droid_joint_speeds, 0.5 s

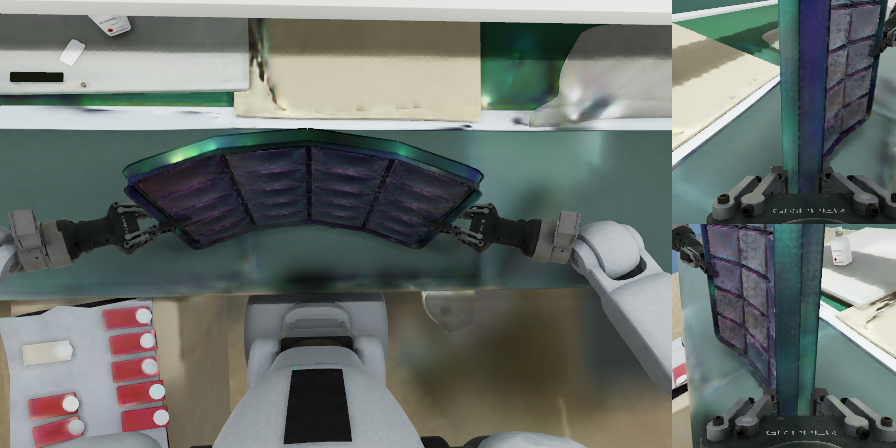R joints -6 -5 -63 110 68 3 -51, 323 -221 226, 23 88 -42, 89 -36 -26, 23. L joints 57 14 21 -108 -77 -13 52, 329 246 231, 24 -86 -45, -89 -37 26, 21. Camera 291 0 950, 3 -5 -100, -1 -100 5

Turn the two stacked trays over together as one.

[-0.25, -0.20, 0.18, 0.27, -0.51, 0.40, 0.48, 1.00, -0.08, 0.29, 0.18, -0.36, 0.54, -0.39, -0.70, 1.00]
